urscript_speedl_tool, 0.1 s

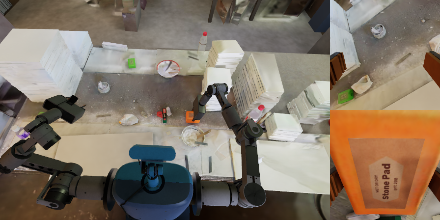R 205 1036 609, -20 98 1, -5 0 -100, 68. L -428 713 492, 3 64 77, 83 41 -38, 68. Camera 1084, 1 85 53, 100 -1 0

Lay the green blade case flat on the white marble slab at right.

speedl(in_tool([-0.009, -0.002, -0.056, 0.00, 0.00, 0.00]), a=5) # right
rq_move(0) # right
speedl(in_tool([0.000, 0.000, 0.000, 0.00, 0.00, 0.00]), a=5) # left
rq_move(0) # left
